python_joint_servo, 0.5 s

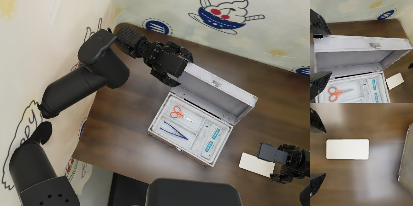R joints -114 -95 143 -151 -5 65 52, 238 -339 112, 0 -1 -100, 99 -16 0, 76. L joints -52 42 -51 -112 -1 28 -73, 453 27 248, 4 -61 -79, -89 34 -31, 73. Camera 151 66 1103, 21 4 -98, 18 -98 0
right.servo_j([-1.986, -1.661, 2.501, -2.628, -0.087, 1.141, 0.903])
right.gripper.move(0.076)
left.servo_j([-0.906, 0.729, -0.890, -1.960, -0.011, 0.486, -1.277])
left.gripper.move(0.073)

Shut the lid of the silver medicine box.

right.gripper.move(0.077)
left.servo_j([-0.695, 1.006, -0.807, -2.331, -0.066, 0.375, -1.050])
left.gripper.move(0.074)
